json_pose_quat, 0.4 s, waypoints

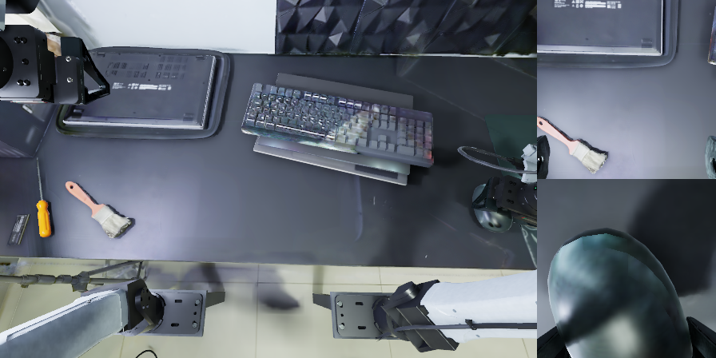R 206 -481 38, 7 -2 -100, -38 -92 0, 68. L 281 266 316, 48 -2 -88, -2 -100 2, 98. Camera 49 -1 571, 39 1 -92, 1 -100 0
{"right": {"position": [0.206, -0.481, 0.038], "rotation": [0.005, 0.980, -0.194, 0.036], "gripper": 0.068}, "left": {"position": [0.281, 0.266, 0.316], "rotation": [0.009, 0.969, -0.006, 0.247], "gripper": 0.098}}

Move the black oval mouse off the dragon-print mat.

{"right": {"position": [0.206, -0.483, 0.022], "rotation": [0.002, 0.980, -0.194, 0.036], "gripper": 0.063}}
